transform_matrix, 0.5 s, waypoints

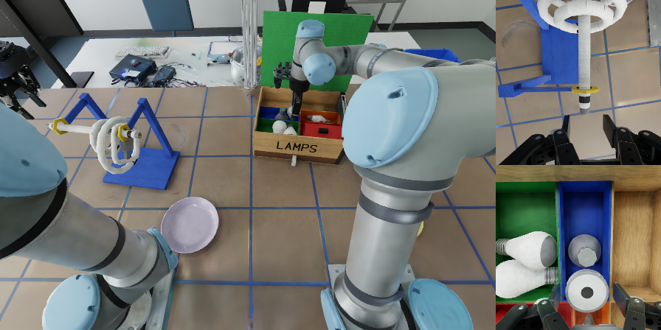R 670 -168 135, 0 0 -100, 99 -14 0, 72. L 449 594 353, 0 0 -100, -99 14 0, 47. Camera 1 -5 750, 55 3 -83, 1 -100 -2
right matrix: 0.142 0.990 -0.001 0.670 0.990 -0.142 0.003 -0.168 0.003 -0.001 -1.000 0.135; gripper: 0.072
left matrix: -0.139 -0.990 -0.004 0.449 -0.990 0.139 -0.002 0.594 0.003 0.004 -1.000 0.353; gripper: 0.047

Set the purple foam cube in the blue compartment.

right matrix: 0.307 0.952 -0.001 0.663 0.952 -0.307 0.004 -0.178 0.003 -0.002 -1.000 0.250; gripper: 0.080
left gripper: 0.046
